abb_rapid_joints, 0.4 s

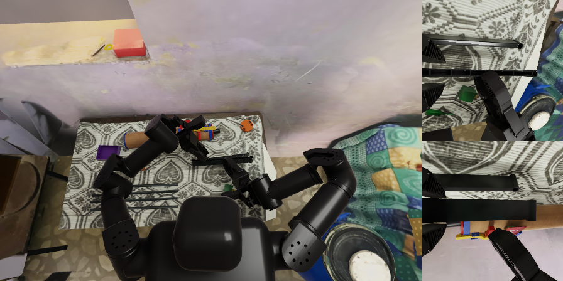R joints -96 -48 142 -147 -38 52 -58, 352 -91 103, 78 46 -42, 47 0 88, 35. L joints -56 30 -54 -104 15 75 -82, 378 7 139, -37 -58 -72, -88 -2 47, 28. Camera 72 -13 1153, 35 -1 -94, -4 -100 -1
T_ROB_R: MoveAbsJ [-95.7,-47.8,142.3,-147.5,-37.6,52.4,-58.2], vmax, fine, tool0;
T_ROB_R: g_MoveTo 34.7;
T_ROB_L: MoveAbsJ [-56.1,29.6,-54.4,-104.2,14.8,74.6,-82.4], vmax, fine, tool0;
T_ROB_L: g_MoveTo 28.0;

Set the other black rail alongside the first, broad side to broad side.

T_ROB_R: MoveAbsJ [-95.8,-47.6,142.4,-147.4,-37.5,52.4,-58.2], vmax, fine, tool0;
T_ROB_R: g_MoveTo 17.4;
T_ROB_L: MoveAbsJ [-53.6,28.9,-54.1,-106.2,14.2,75.1,-79.3], vmax, fine, tool0;
T_ROB_L: g_MoveTo 28.3;
